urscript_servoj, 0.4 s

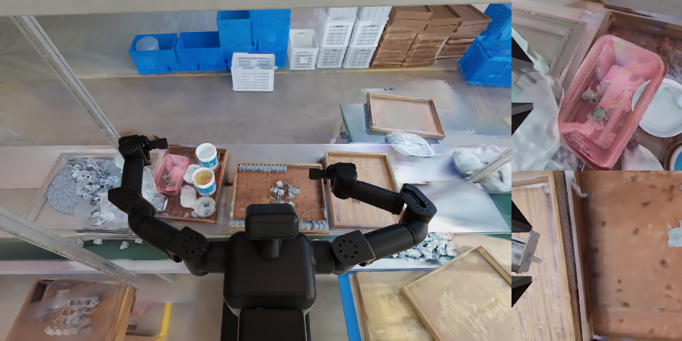R joints -93 -72 101 -131 2 66 67, 418 -339 222, 20 -14 -97, 97 -9 22, 44. L joints -85 62 -77 -51 -13 7 -76, 546 616 269, 22 18 -96, -92 -29 -26, 34. Camera -198 20 1274, 56 3 -83, 1 -100 -2
servoj([-1.6224, -1.2648, 1.7712, -2.2896, 0.0382, 1.1591, 1.1778]) # right
rq_move(149) # right
servoj([-1.4790, 1.0826, -1.3413, -0.8866, -0.2214, 0.1215, -1.3234]) # left
rq_move(173) # left

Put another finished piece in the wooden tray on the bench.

servoj([-1.3956, -1.3760, 1.8359, -2.0341, -0.0678, 0.9050, 0.7867]) # right
rq_move(175) # right
